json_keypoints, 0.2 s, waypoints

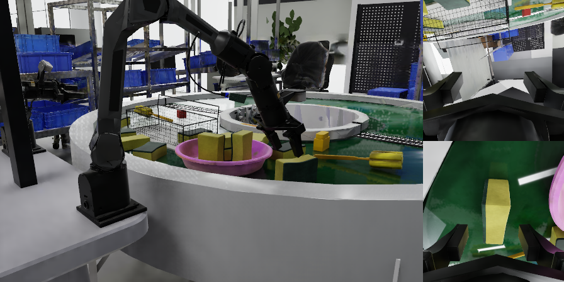R 384 -459 93, 42 -13 -90, 23 97 -3, 63. L 182 272 176, 98 -16 -11, 17 97 17, 85. Camera -315 -960 327, 65 72 -25, 74 -67 0
{"right": {"points": [332.8, -443.1, 200.7, 374.2, -499.3, 94.6, 393.2, -418.8, 91.8]}, "left": {"points": [64.1, 290.7, 189.2, 191.1, 323.0, 184.7, 172.7, 220.7, 167.1]}}

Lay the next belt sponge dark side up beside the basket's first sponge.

{"right": {"points": [341.7, -446.8, 192.8, 386.3, -500.8, 87.1, 408.5, -422.1, 87.9]}}
